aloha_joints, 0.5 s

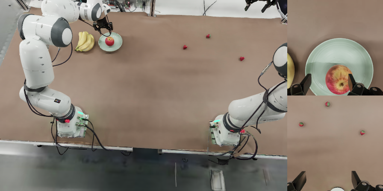R joints 1 0 -4 -87 2 81 0, 524 -537 478, -12 3 -99, -4 -100 -2, 84. L joints -17 31 3 -100 -4 134 -15, 656 368 107, 4 -2 -100, 6 -100 2, 70. Camera -263 25 1120, 37 1 -93, 6 -100 1
[-0.289, 0.538, 0.048, -1.742, -0.065, 2.341, -0.264, 0.83, 0.014, -0.007, -0.068, -1.514, 0.037, 1.409, -0.004, 0.99]

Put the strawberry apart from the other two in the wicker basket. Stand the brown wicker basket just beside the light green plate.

[-0.048, 0.181, 0.070, -2.248, -0.315, 2.521, 0.017, 0.36, 0.014, -0.007, -0.068, -1.514, 0.037, 1.409, -0.004, 1.00]
